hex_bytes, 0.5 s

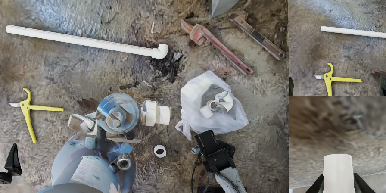R 348 999 -311, 52 85 -10, 30 -7 95, 32. L -386 754 -217, 2 55 84, 100 -2 -1, 98. Camera 1060, 4 99 -10, 100 -4 0

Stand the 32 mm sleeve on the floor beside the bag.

8597FC8757FD8077F7BDC800800800800800800000
